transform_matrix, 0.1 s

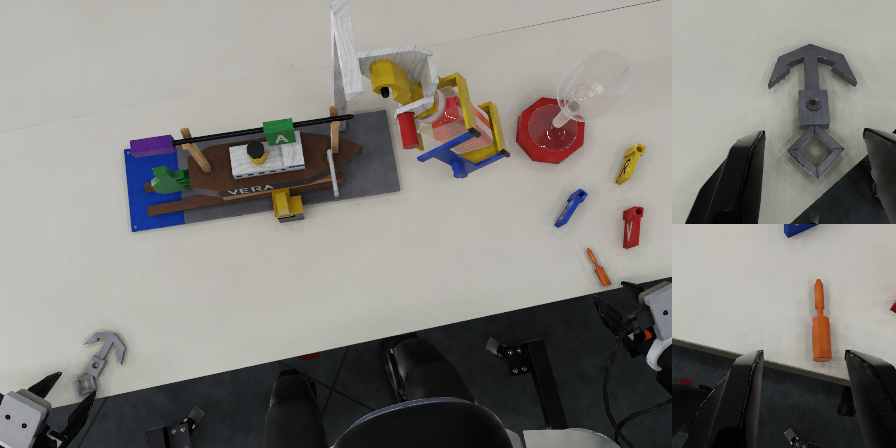R 135 -329 34, 75 21 -63, 25 -97 -3, 37. L 155 375 39, 60 -47 -64, -62 -78 -1, 46. Camera 142 39 844, 19 -4 -98, -19 -98 0
right matrix: 0.613 0.246 0.751 0.135 0.133 -0.969 0.208 -0.329 0.779 -0.027 -0.626 0.034; gripper: 0.037
left matrix: 0.497 -0.623 0.604 0.155 -0.405 -0.783 -0.473 0.375 0.768 -0.009 -0.641 0.039; gripper: 0.046

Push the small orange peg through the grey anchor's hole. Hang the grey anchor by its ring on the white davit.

right matrix: 0.615 0.236 0.752 0.131 0.145 -0.972 0.186 -0.342 0.775 -0.005 -0.632 0.036; gripper: 0.038
left matrix: 0.498 -0.618 0.609 0.154 -0.395 -0.787 -0.474 0.374 0.772 -0.005 -0.636 0.038
